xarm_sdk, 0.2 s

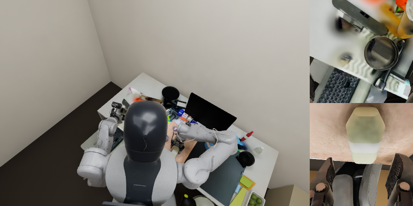R 265 -214 55, -30 14 -94, -42 -91 0, 72. L 459 241 231, 80 -12 -58, -16 -99 -2, 121. Camera -171 -49 1332, 57 3 -82, 9 -100 3
right.set_servo_cartesian([265.0, -213.8, 55.2, -179.7, 19.6, -24.6])
right.set_gripper_position(505)
left.set_servo_cartesian([459.0, 241.1, 231.1, -178.3, -54.2, -10.6])
left.set_gripper_position(850)

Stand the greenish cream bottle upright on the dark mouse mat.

right.set_servo_cartesian([260.6, -215.0, 39.2, -180.1, 20.0, -24.7])
right.set_gripper_position(504)
